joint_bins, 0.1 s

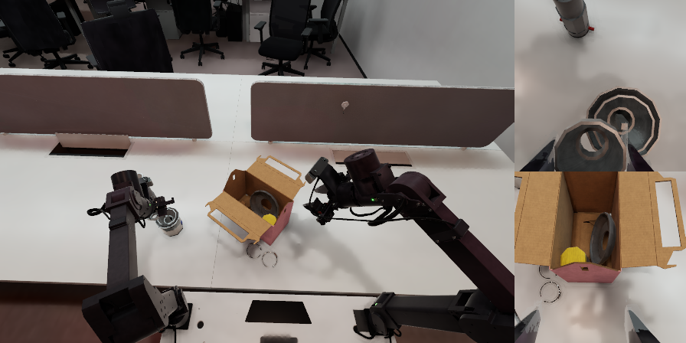R joints 40 73 91 -65 -8 -12, 241 -77 300, 39 54 -75, 81 -59 0, 60. L joints 27 70 62 -54 3 5, 267 421 149, 40 15 -90, 35 -94 0, 48. Camera -100 75 817, 64 0 -77, 2 -100 2

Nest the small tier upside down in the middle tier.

128 128 128 128 128 128 174 123 129 122 135 128 127 108
